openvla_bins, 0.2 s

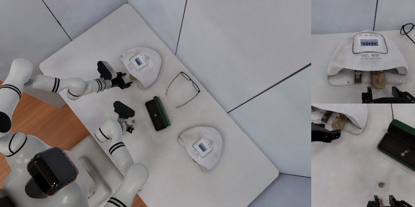R -135 105 1279, 13 1 99, 83 55 -12, 27. L -149 -124 1343, 54 -21 81, 56 81 -17, 48. Camera 1335, 0 -19 -98

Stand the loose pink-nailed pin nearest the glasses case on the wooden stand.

136 125 133 127 127 127 107 128 128 128 128 128 128 189
